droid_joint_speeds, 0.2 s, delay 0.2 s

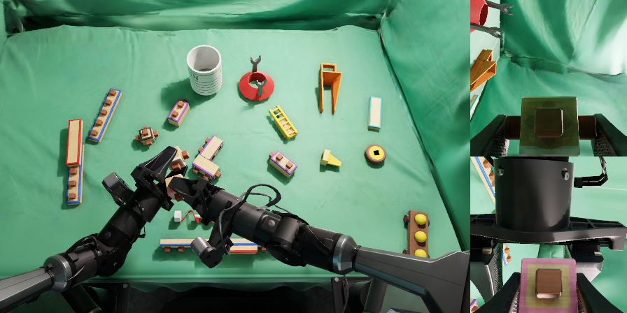R joints 65 83 -44 12 -18 -103, 193 89 234, 48 84 -25, 12 21 97, 31. L joints -47 71 -12 -16 -52 -93, 259 106 206, 85 -52 -3, 17 22 96, 54. Camera 0 0 851, 38 -2 -92, -2 -100 1

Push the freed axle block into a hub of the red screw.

[0.01, 0.00, -0.01, 0.03, 0.01, -0.03, 1.00, 0.02, 0.01, 0.00, 0.03, 0.00, -0.02, 0.87]
